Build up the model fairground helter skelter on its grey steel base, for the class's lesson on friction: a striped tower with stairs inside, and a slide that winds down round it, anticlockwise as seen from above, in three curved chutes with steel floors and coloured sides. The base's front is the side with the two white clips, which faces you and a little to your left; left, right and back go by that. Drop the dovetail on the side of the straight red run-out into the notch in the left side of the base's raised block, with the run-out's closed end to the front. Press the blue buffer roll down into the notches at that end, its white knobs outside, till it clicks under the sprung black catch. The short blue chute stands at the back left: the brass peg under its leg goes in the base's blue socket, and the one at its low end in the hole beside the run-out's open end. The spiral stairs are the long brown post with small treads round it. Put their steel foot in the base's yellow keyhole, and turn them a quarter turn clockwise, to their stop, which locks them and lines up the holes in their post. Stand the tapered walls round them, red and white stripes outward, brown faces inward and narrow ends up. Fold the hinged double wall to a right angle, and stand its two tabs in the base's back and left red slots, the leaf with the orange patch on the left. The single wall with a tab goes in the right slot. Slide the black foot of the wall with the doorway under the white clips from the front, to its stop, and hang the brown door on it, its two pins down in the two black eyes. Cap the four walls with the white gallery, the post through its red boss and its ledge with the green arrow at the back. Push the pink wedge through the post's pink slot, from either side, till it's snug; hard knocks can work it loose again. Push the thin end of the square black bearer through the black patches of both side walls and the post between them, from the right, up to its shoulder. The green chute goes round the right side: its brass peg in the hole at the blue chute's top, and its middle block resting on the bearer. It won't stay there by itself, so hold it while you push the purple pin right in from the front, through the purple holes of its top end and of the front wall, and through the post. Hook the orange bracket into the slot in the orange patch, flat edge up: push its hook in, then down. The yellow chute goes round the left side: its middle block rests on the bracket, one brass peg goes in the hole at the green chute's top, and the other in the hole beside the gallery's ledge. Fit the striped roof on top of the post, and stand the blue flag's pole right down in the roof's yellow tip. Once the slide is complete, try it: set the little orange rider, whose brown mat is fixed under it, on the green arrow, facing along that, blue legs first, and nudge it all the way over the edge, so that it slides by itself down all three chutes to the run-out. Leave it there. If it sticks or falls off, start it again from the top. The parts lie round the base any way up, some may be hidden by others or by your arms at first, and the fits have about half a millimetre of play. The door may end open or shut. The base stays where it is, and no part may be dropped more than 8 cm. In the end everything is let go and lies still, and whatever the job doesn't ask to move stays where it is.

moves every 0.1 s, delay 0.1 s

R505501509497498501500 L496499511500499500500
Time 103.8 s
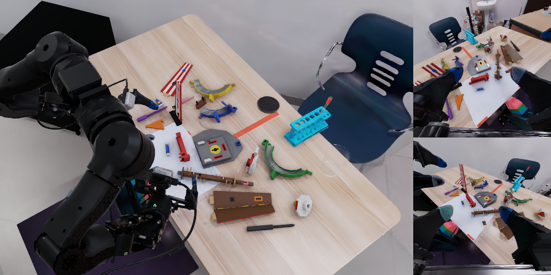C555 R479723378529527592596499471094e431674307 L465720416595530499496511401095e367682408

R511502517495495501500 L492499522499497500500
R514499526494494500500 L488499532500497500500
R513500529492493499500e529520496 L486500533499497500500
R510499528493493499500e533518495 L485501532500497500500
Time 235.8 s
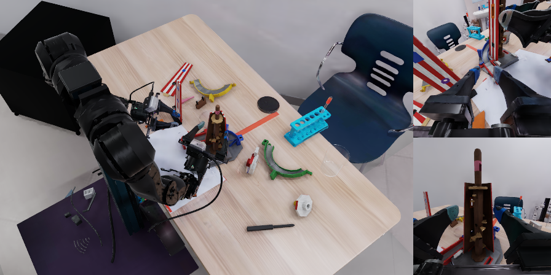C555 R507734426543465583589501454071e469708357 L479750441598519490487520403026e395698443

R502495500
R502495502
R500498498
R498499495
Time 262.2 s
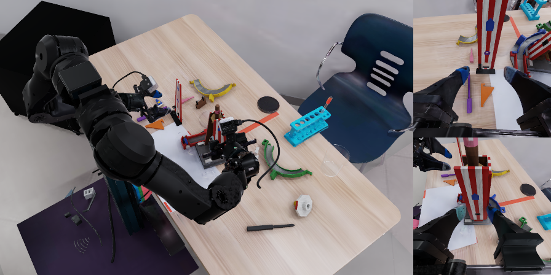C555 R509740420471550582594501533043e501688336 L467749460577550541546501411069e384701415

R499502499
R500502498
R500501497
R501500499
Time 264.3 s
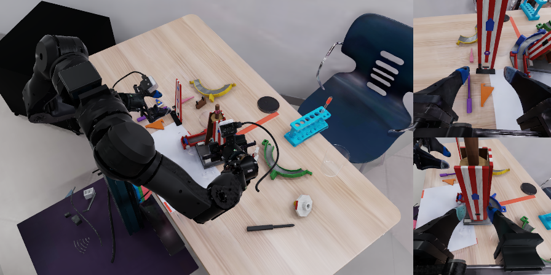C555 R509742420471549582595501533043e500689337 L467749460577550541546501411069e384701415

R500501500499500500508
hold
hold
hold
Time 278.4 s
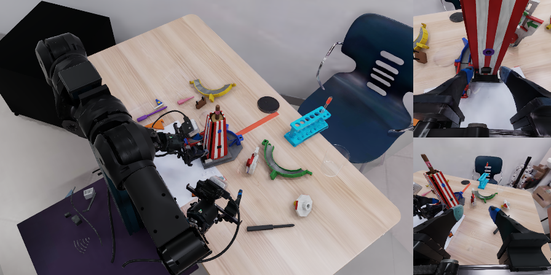C555 R517724369559527576579500439052e489662304 L501757422581551529533501406052e409710414

L504499502
L503499501e504500505
L503499501e504500506
L503499500
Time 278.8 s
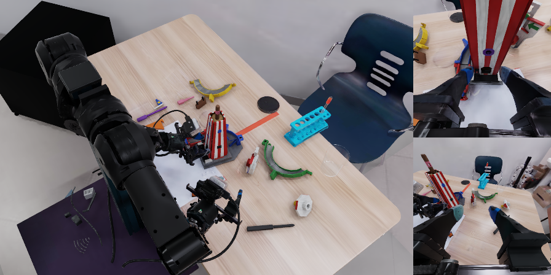C555 R517724369559527576579500439052e489662304 L502757423581551530534500406052e410710415

L502498501
L502499500
L502499500
L501499500
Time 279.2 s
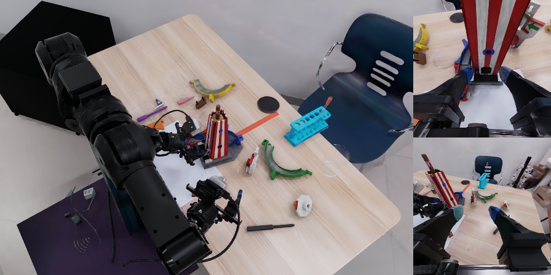C555 R517724369559527576579500439052e489662304 L502757423581551530534500406052e410710416

L500500500
hold
L499500500
L498499499
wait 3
L500499500500500500514
L500499500500500500510
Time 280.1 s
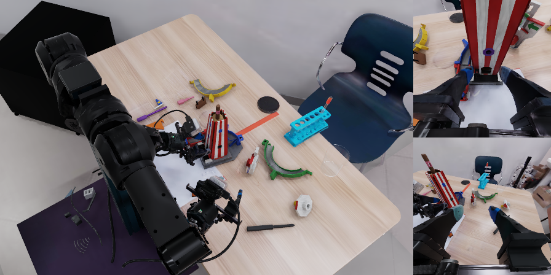C555 R517724369559527576579500439052e489662304 L502757423581551529534500406052e410710416

L500499500500500500508
hold
hold
hold
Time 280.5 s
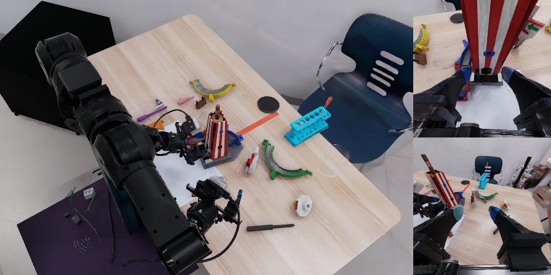C555 R517724369559527576579500439052e489662304 L502757423581551529534500406061e410710416

L498499499
L497498499
L493496497
L489495496
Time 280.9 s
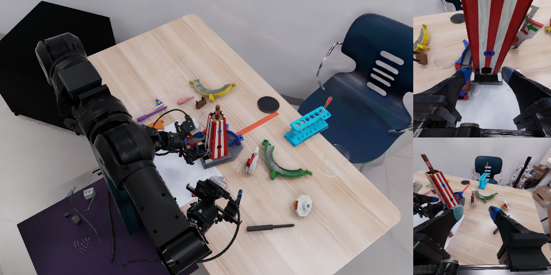C555 R517724369559527576579500439052e489662304 L502756423581551530534500406061e410710416

L485493498498499501500
L482492502495496503500
L478495515491493504500
L476498525489490504500
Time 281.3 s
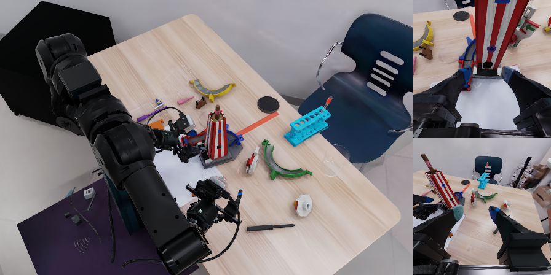C555 R517724369559527576579500439052e489662304 L496753423579554530537497407061e404709416

L482500523493493503500e486496498
L486499522493495502500e488497498
L485500527491493502500
L487498528492493502500
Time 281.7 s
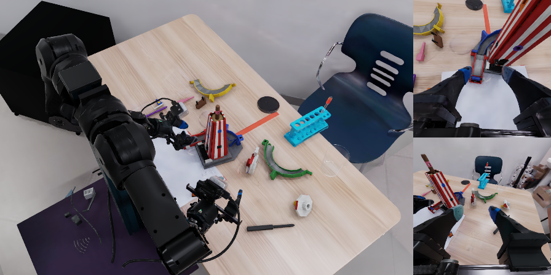C555 R517724369559527576579500439052e489662304 L489753432573561530547487413061e399708417

L489499532493495503466
L492498535492495502466
L494497537493495502478
L501495538494497503495
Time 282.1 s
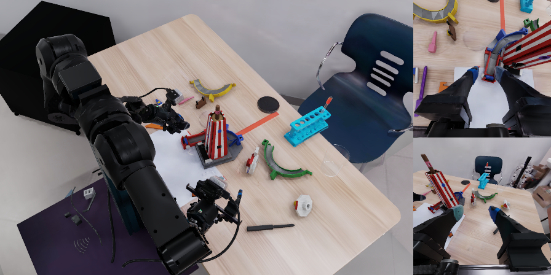C555 R517724369559527576579500439052e489662304 L484754443567569527555479419030e397707421

L506496540493498505500
L508495540494497504500
L514497539495498506500
L518500536494499508500
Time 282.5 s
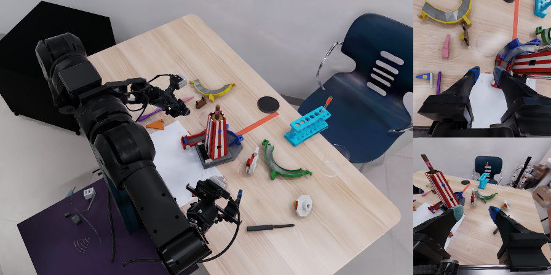C555 R517724369559527576579500439052e489662304 L484755456560577521559474424028e402706429

L519498532495499506500
L511497528497497502500
L501500522497495501500
L495503518497495502500
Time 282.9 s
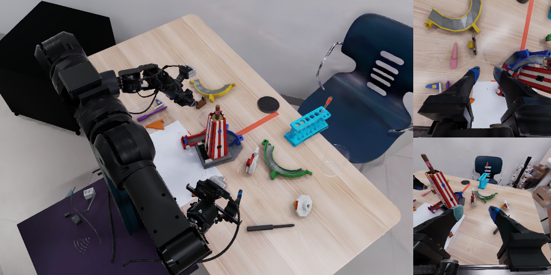C555 R517724369559527576579500439052e489662304 L488756466553583517563474427028e410706436

L496505513498496500500
L499505510499497499500
L499506507
L501503505499498498500
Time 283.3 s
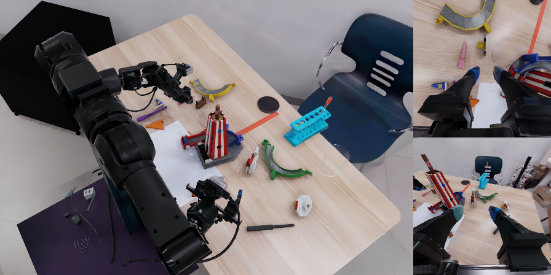C555 R517724369559527576579500439052e489662304 L485759470550585517567473431028e411705437

L504503504
L506504503
L508504502
L508502500
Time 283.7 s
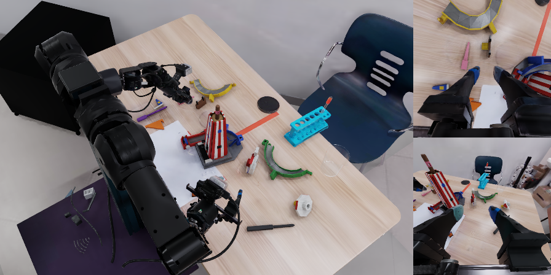C555 R517724369559527576579500439052e489662304 L485761472550585517569473433028e412705437

L507500499
L506498499
L505498499
L505498499
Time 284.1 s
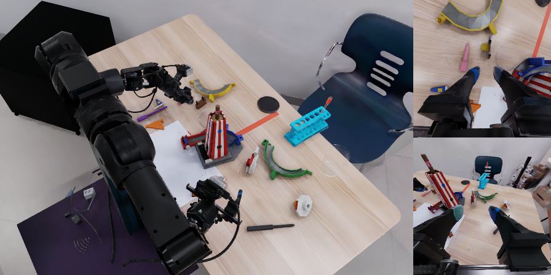C555 R517724369559527576579500439052e489662304 L485762472551584517569472433028e413705437

L504498499
L503499499
L502499499
hold
